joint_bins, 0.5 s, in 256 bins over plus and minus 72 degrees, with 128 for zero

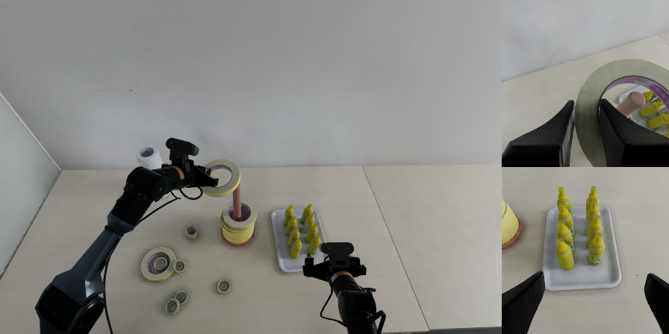R joints -3 38 -27 3 36 -4, 217 -303 204, 76 -5 -65, -4 -100 3, 99. L joints -31 97 -108 0 55 -9, 412 51 375, 68 -39 -62, -43 -90 9, 24. Camera -92 -54 963, 66 -4 -75, -4 -100 2

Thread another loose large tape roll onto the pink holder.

128 128 128 128 128 128 255 123 143 113 131 132 131 0
